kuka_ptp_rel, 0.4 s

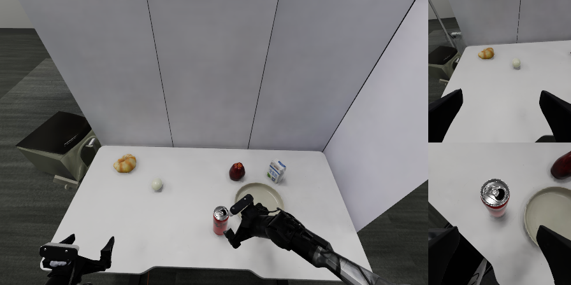R joints 43 69 -44 -1 37 1, 216 -100 190, 40 38 -84, 69 -73 0, 100. L joints 0 1 -28 3 58 2, 120 312 259, 88 4 -47, 0 -100 -7, 100. Camera -73 -28 881, 68 2 -73, 4 -100 1

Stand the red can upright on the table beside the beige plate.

R: PTP_REL {A1 0.19, A2 2.44, A3 -1.53, A4 0.62, A5 -0.13, A6 -0.85}
